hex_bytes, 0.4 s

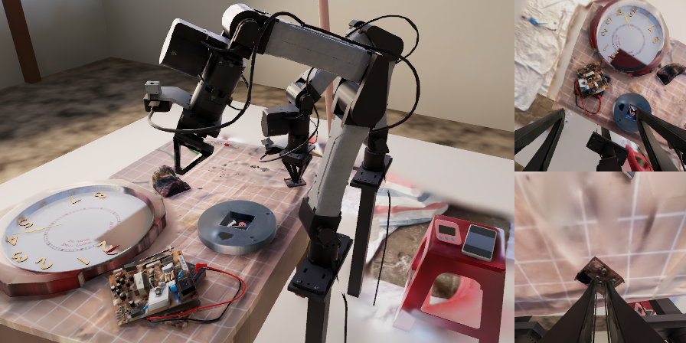R 108 622 1055, -1 100 -1, 52 1 85, 15. L -131 348 676, -46 89 0, -2 -2 100, 98. Camera 644, 0 50 87, 100 1 0

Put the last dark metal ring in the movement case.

8058097107F97FF801DAE800800800800800800000
